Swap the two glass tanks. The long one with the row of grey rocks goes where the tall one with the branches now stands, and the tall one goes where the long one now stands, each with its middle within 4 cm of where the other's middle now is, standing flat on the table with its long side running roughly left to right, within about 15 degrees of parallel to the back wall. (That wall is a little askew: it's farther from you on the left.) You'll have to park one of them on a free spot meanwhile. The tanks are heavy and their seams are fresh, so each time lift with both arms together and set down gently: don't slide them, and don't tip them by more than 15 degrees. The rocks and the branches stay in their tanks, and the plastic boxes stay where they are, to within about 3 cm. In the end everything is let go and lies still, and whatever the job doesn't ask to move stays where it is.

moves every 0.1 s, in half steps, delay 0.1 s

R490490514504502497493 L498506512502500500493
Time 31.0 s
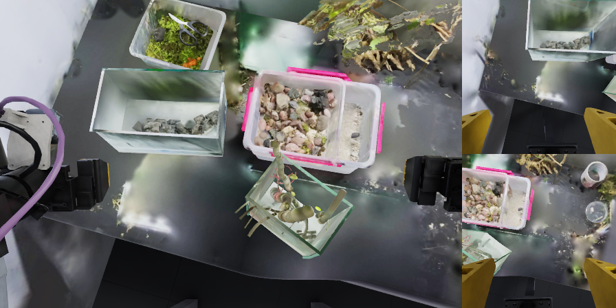C574 R569637283502587550600500496093 L429641285500589545600500499093

R481482525509504495493 L495510525504502499493
R447476541513504492489 L495520537504504499488
R427468554519508489493 L496528545502506498491
R397464562523510489490 L495532551502508498487
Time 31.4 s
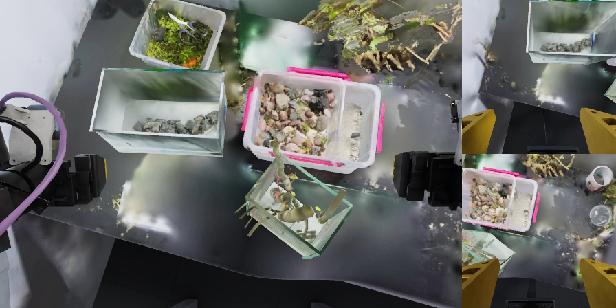C574 R560637286501586552600498501080 L428644288500589545600500499080

R386464566527516488493 L496532557504508497491
R376468567529522488490 L492532562506508497488
R374472570533526488493 L490532564506508497492
R372478572535528487490 L489532566506508497489
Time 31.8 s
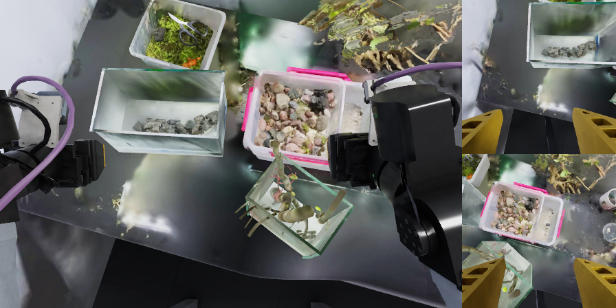C574 R535635295503581558600492505067 L427650296501589545600500497064

R372480572537530489494 L489530566506508497493
R372488572537528491490 L489528568508508497489
R372494570535528493493 L489524570508508497492
R381514559527524488489 L490518572510508499491
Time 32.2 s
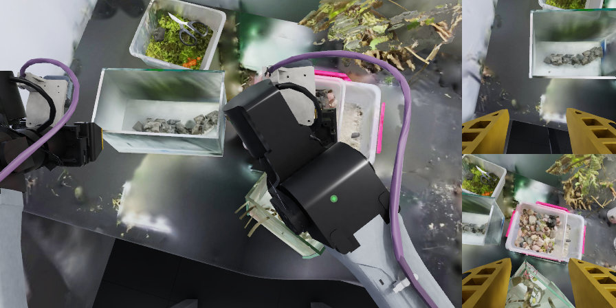C574 R509638304511574566599486500054 L425656305502590544600500495051

R388532550516522486492 L490514574512508498494
R394562541501518494489 L490510574514506498500
R397588532488514502493 L490508576516506498500
R436604531475514511500 L492514572514506498500
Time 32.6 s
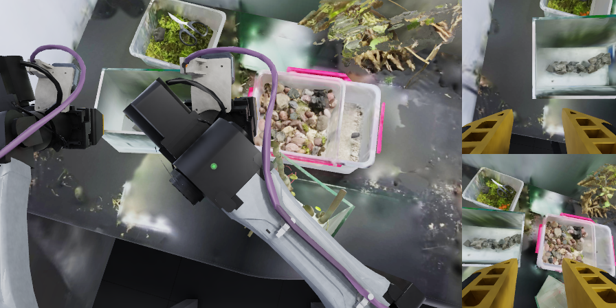C574 R486647313514572568599486495041 L423662314504590544600499494046

R466612531464514521500 L493518570512506498500
R497598521461508525500 L498520559510506499500
R515582520464504529500 L501520552510506499500
R520560515473500524500 L505514540508506499500
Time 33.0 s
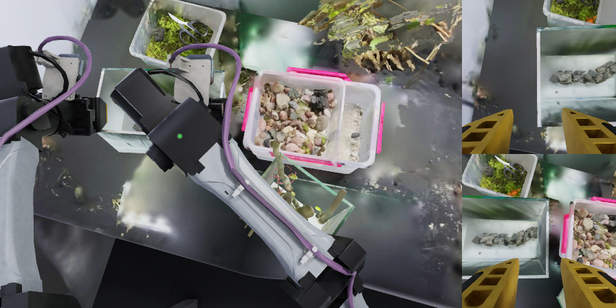C574 R481664318508584553600495493041 L422669321504589545600499493046

R509538509482496519500 L506514529506506497500
R497494505496496517500 L507510519504504497500
R492470501504496512500 L508506513504504497500
R501470496505498503500 L508502503500502498500
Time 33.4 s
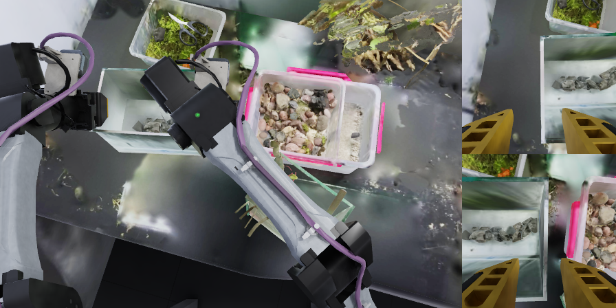C574 R482673319503590544600500493041 L421670324503588547600500493046

R511472490504500497500 L507500493496500499500
R511472490 L507500491
R513472492 L507500493
R515472494 L507500493
R515472494 L507500493
R515472494 L507500493
R515472494 L507500493
R515472494 L507500495
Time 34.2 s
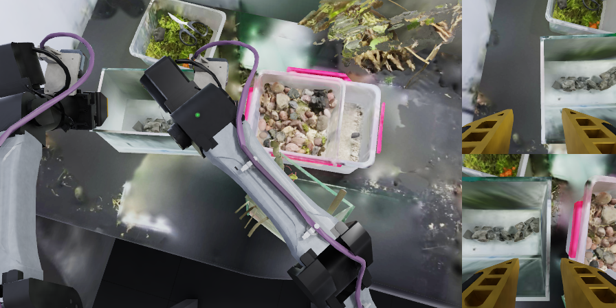C574 R482673319503590544600500493041 L421670323504589546600499493046

R513474494 L506498497
R513476494 L504498499
R512484496 L502496500
R510494497
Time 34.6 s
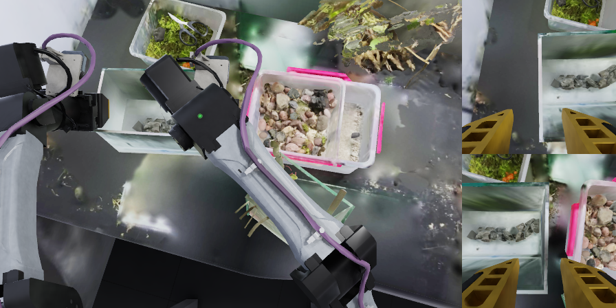C574 R483670318502589546600501493041 L422670323504589545600499493046

R508498497
R508498499 L502496500
R508498499 L502496500
R508498499 L502496502
R508498499 L502496502
R508498499 L502496502
R508498499 L502496502
R508498499 L500496502
R508498499 L500496502
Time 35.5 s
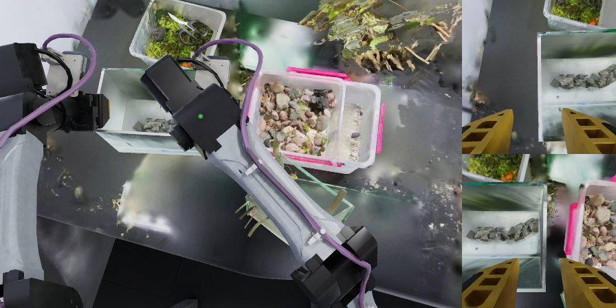C574 R483670318503589546600500493041 L422670322504589545600499493046

R506498499 L500496502
R504498499 L500496502
L500496502
L500496502
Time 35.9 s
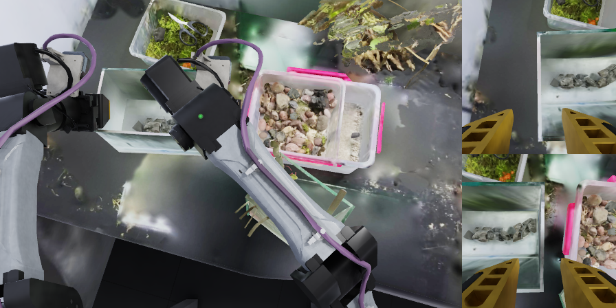C574 R484670318504589546600499492041 L422670322504589545600499493046

R503500508502500502500 L502506514504500499500
R504500518505500503500 L506516527
R503524524503498504500 L505536534
R499546534501498504500 L503554540504498501500
R498568543 L498566543505496503500
R493578549501498506500 L495574541503496504500
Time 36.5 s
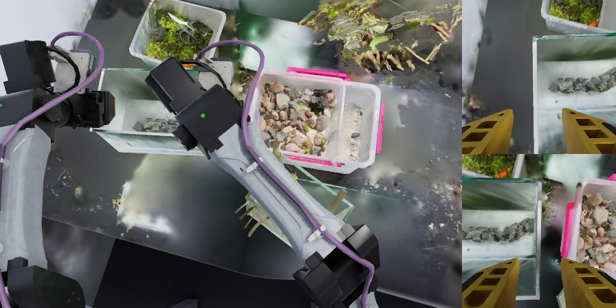C574 R485674320505589546600498493041 L423675326504589545600499493046

R488578544499498506500 L495570537
R483568541499498508500 L494560531
R482560533499498506491 L495540521505498503490
R483564523495498505491 L496526513505498503490
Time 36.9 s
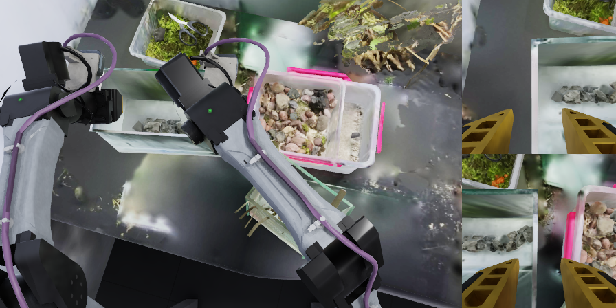C574 R486677324504588548600500493037 L423683330503589545600499494042

R484562516492498503476 L495520509504498501473
R486560514492498503481 L497518505502500502478
R488562514492498501490 L496518503500500502488
R487562512492498501500 L496520503
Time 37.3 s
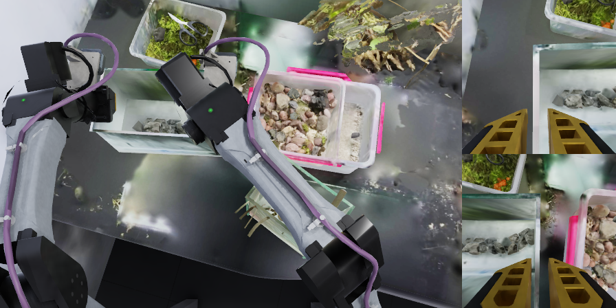C574 R486677324503587549600500493013 L423683331503589546600500494016

R487560512490498501500 L496520501
R487560512490498501500 L496520501
R487556512492498501487 L496518503500500500485
R489552512492498503487 L498516502500500500485
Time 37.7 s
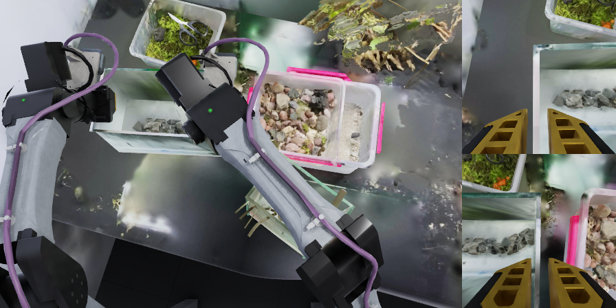C574 R485678325503587549600501493004 L423683331503589546600500494005

R495532511494498501500 L497500505502500502500
R497516508496498501500 L497486505504498499500
R496490513500500502500 L496458513512498500500
R494466519507500505496 L494430519518500502497
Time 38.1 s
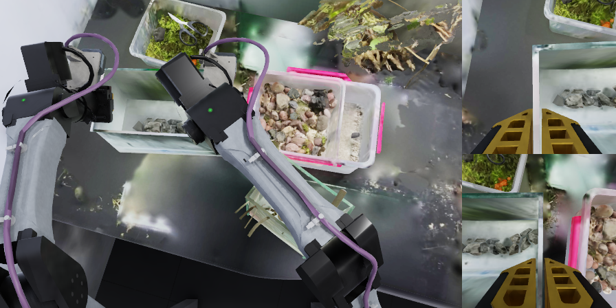C574 R485678325503587549600501493004 L423683331503589546600500493004

R488444516511504507496 L493404521525502503497
R484426514517506510496 L487380524531506504497
R479414511521510509496 L483364523537508503497
R477408509527512508496 L479350521543512502497
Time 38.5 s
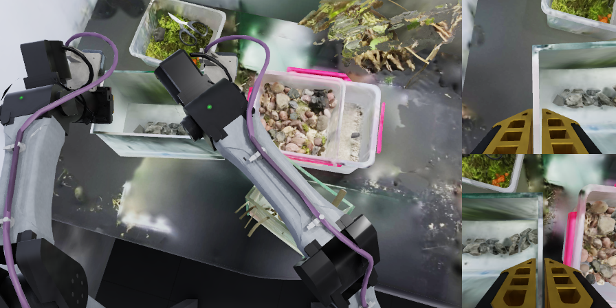C574 R486675323504589545600500492004 L424681329504590543600499492004

R468406486527514508496 L469364498538514501497
R461408463528516510496 L458378475535516503497
R452422432524518511496 L449388450533518504497
R455430409521520507496 L450396432533520502497
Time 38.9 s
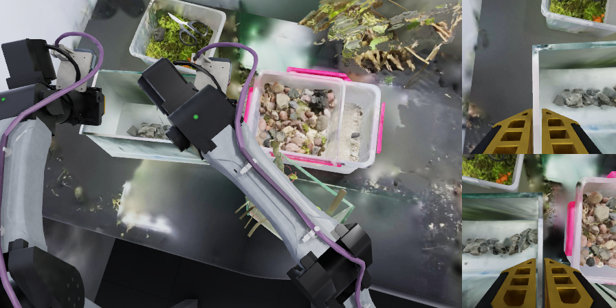C574 R479672313506588546599501486004 L417677324506590544599500486004

R467434391521522505496 L465404418530522500497
R479436388521522503496 L477410416530524498497
R491440392520522501496 L489418419532524496497
R498444399522520499496 L495426422531522494497
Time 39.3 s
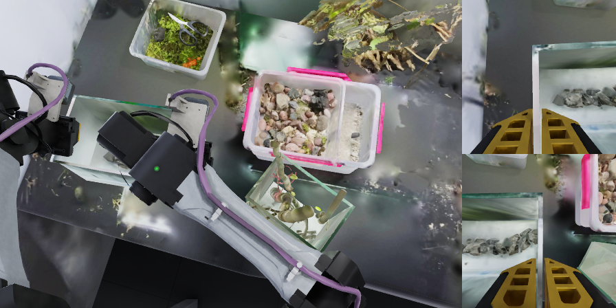C574 R471671296507589545598503480004 L411675310507590542598502480004

R504454413520518497496 L503436431531520494497
R510460424520516497496 L506444441529518494497
R501466451523514505496 L502446469536516497497
R490472473526512513496 L497444494543516502497
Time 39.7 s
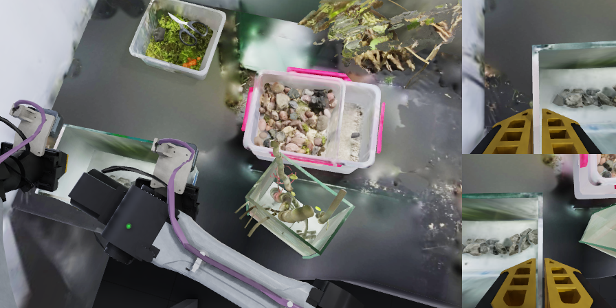C574 R468672280509589545597503475004 L408676297509590542597501475004

R493476493526510511496 L499450508543514502497
R495476505526508511496 L500452516544512500497
R498476514525508509496 L503454526542510500497
R500476518523506509496 L506456529540510501497
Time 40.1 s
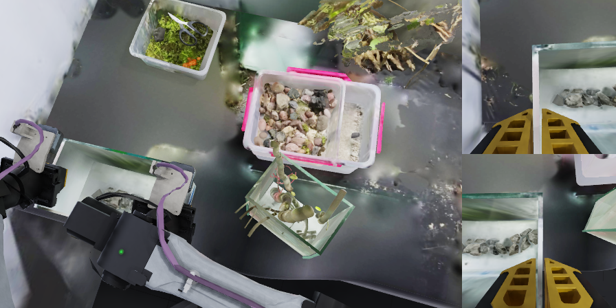C574 R466677275510588546596503474004 L407681293510590542597502474004

R501476522523506509496 L506456531538510499497
R501480522521506509496 L506460529536510499497
R498490516515506508496 L505472522528508498497
R500502512509504505496 L506482513522506497497
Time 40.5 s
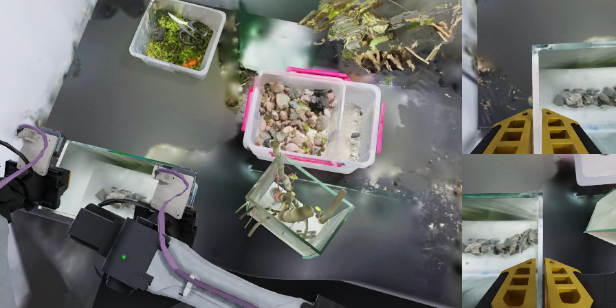C574 R467678275510587548596504474004 L407683293511589544596501474004

R499514508505504503496 L505490509518506498497
R497524505502504502496 L505500503514506498497
R496530501500504500508 L504504499512504498509
R498538498498504498500 L505512495508504497500
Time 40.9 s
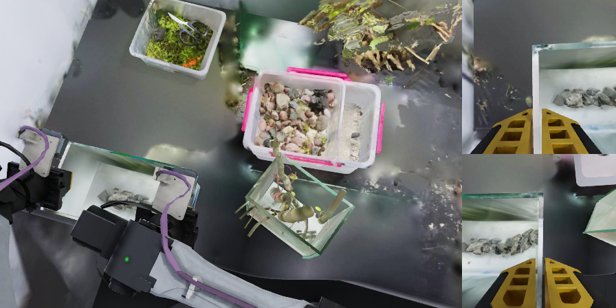C574 R467678275509587549597504475005 L408683293512589545597500474004

R500538498495504497514 L505512495506504497514
R500538498495504497509 L507512493503504495511
R499534496495504497517 L507510491503504495521
R499530496495504495510 L507506491503504495514
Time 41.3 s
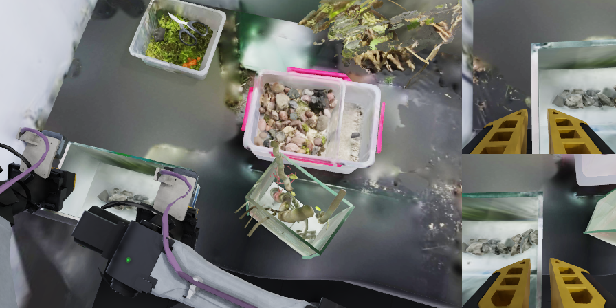C574 R467679275509587549597504475019 L408684293512588545597500474021

R499528496495504497510 L509506491501504496513
R500526498495504497500 L509506491501504496505
R502532498491504493500 L509506489499502496500
R503538495489502491500 L508508487497500496500
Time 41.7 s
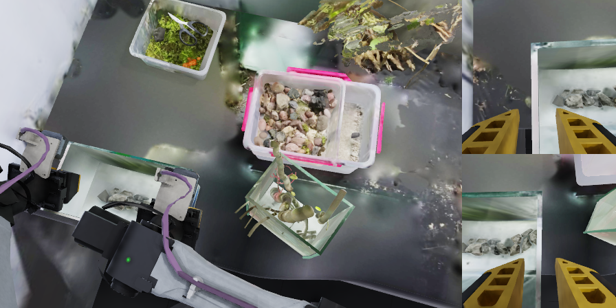C574 R467679275509587549597504474029 L408684293512588545597500474033

R503536494489502491500 L508508487
R503536494489502491500 L508508487
R503536494489502491500 L506508487
R501536494489502491500 L506508487
R501536496489502491500 L508508487
R501536496489502493500 L508508487
R501536496489502493500 L508508487
R501536496489502493500 L508508487
R501536496491502493500 L508508487
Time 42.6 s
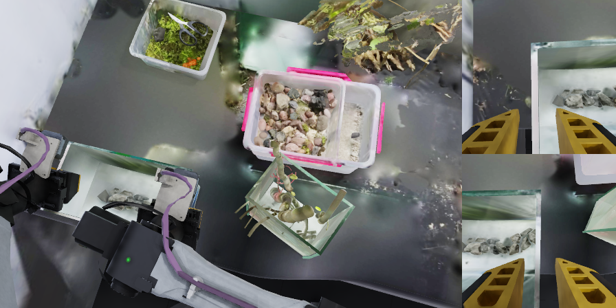C574 R468679275509587548597504474029 L408684293512589545597500474033

R501536496491502493500 L507504491
R502536498491502493500 L503498495
R501536496491502493500 L502494498
R501536496491502493500 L500494500
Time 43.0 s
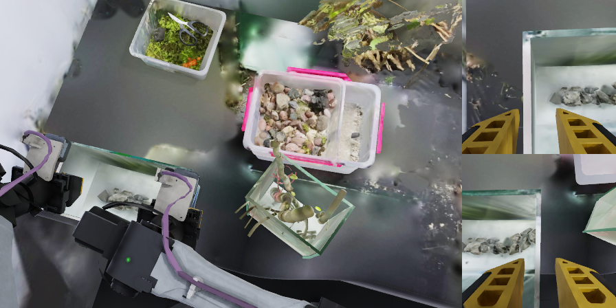C574 R468679274509587548597504474029 L409685291513589543597498474033

R501536496491502493500 L500494500
R501536496491502493500 L500494500
R502536498491502493500 L500494500
R502534498491502493500 L500494500
R502530498493502493500 L500494500
R502522500493502495500 L502494500
R504518499495502495500 L502496500
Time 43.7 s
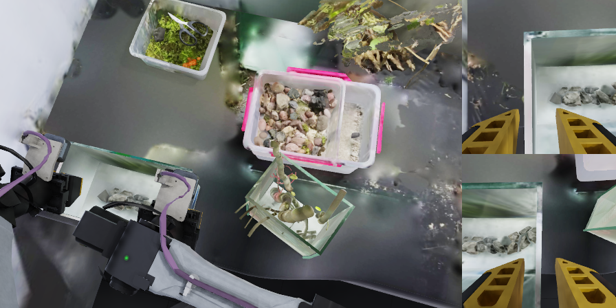C574 R467681274510588547597502474029 L409685291513589544597499474033

R504518499495502495500
R504516499495502495500
R504516499495502495500
R504516499495502495500
R502516500495502497500
R502516500495502497500
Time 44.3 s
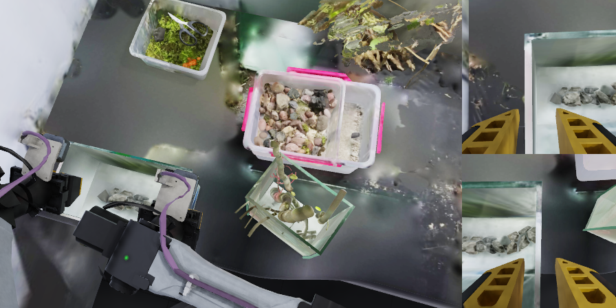C574 R467682274511588546597501474029 L409684291513589544597499474033

R502514500
R502510502
R502510502
R502510502
R502510500
R502510500
R502508500
R502508500
R502508500
R502508500
R502508500
R500508500
R502508500
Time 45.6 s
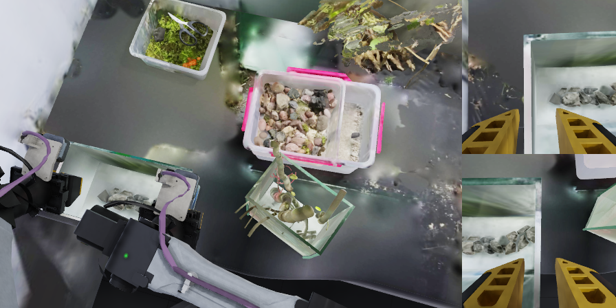C574 R468683274512588545597500474029 L409684292514589545597498474033

R500504500
hold
hold
R503490494500502498500 L501488492500502500500
R506482485497502496500 L500476484
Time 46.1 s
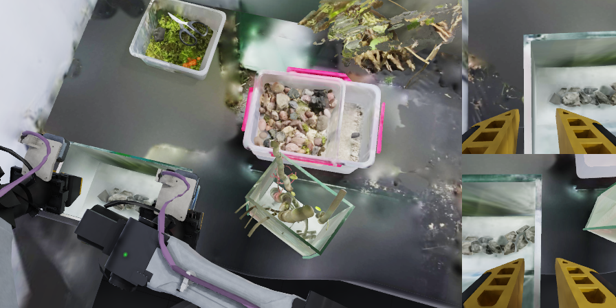C574 R468683274513589545597499474029 L409684291513589545597498474033

R501466478 L501458478500504498500
R496456472499502496500 L501440478504504497500
R495442462 L500416474504504497500
R493434450 L500398470506504497500
